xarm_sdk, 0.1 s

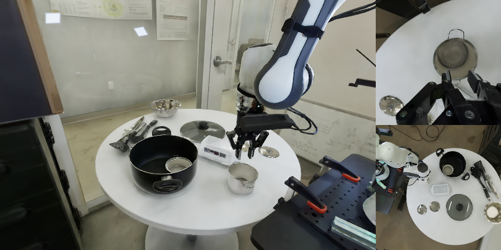R 366 92 126, -4 -2 -100, 47 88 -3, 35. Camera 33 553 502, 74 -51 -45, -55 -83 3
arm.set_servo_cartesian([365.8, 91.7, 125.9, -178.2, -1.4, 152.0])
arm.set_gripper_position(340)

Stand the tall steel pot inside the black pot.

arm.set_servo_cartesian([347.1, 71.6, 128.0, -179.7, -0.3, 153.1])
arm.set_gripper_position(338)
